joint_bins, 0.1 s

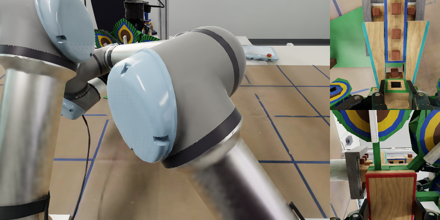R joints 138 -38 57 -21 -197 89, 621 132 220, 90 -43 0, -1 -1 100, 63. L joints -102 -135 -37 -107 91 6, 707 108 256, -16 5 -99, -30 -95 0, 32. Camera -67 -31 587, 74 2 -67, 2 -100 -1

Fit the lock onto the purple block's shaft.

128 128 128 128 128 128 69 128 128 128 128 128 128 0
